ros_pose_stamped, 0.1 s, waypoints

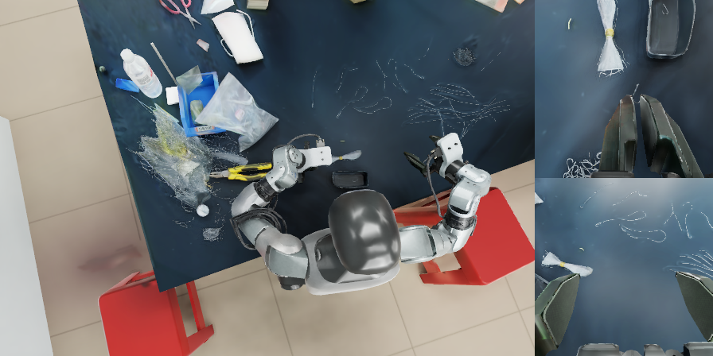R 243 -268 176, 72 35 -60, 41 -91 -4, 82. L 244 4 68, -4 -59 -80, -100 4 2, 6. Camera 63 186 1041, 16 -3 -99, -12 -99 1
right_pose: {position: {x: 0.2430, y: -0.2682, z: 0.1763}, orientation: {x: -0.876, y: -0.179, z: -0.435, w: 0.109}}
right_gripper: {position: 0.0818}
left_pose: {position: {x: 0.2440, y: 0.0041, z: 0.0682}, orientation: {x: 0.660, y: -0.683, z: 0.210, w: 0.232}}
left_gripper: {position: 0.0062}

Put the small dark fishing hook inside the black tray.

right_pose: {position: {x: 0.2430, y: -0.2684, z: 0.1764}, orientation: {x: -0.876, y: -0.179, z: -0.435, w: 0.108}}
left_pose: {position: {x: 0.2291, y: -0.0394, z: 0.0680}, orientation: {x: 0.630, y: -0.710, z: 0.206, w: 0.238}}
left_gripper: {position: 0.0000}
